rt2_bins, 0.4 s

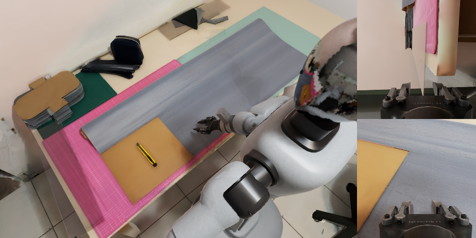R 358 -7 59, 67 21 -71, 31 -95 0, 41. L 302 705 11, 100 2 -8, -8 -2 -100, 44. Camera -2 428 1053, 39 -34 -86, -65 -76 0

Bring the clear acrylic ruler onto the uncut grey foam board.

0 128 128 128 128 128 128 151 153 129 125 129 118 129 255
